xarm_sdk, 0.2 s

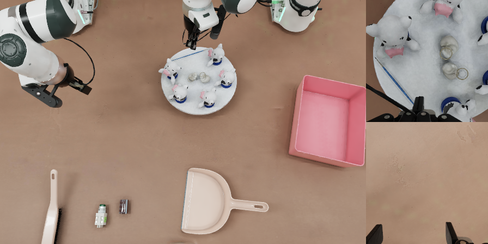R 432 -356 219, -26 0 -97, -52 -85 14, 77. L 267 48 196, 6 -4 -100, 96 -29 7, 1. Camera 871 32 1047, -34 -2 -94, 0 100 -2
right.set_servo_cartesian([432.1, -356.1, 219.3, 171.8, 12.8, -33.2])
right.set_gripper_position(740)
left.set_servo_cartesian([267.4, 48.0, 196.2, 176.1, 1.0, 73.3])
left.set_gripper_position(9)

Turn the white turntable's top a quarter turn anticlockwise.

right.set_servo_cartesian([431.9, -356.1, 219.5, 171.9, 12.8, -33.2])
right.set_gripper_position(745)
left.set_servo_cartesian([266.0, 90.6, 253.5, 176.5, 0.7, 73.3])
left.set_gripper_position(402)
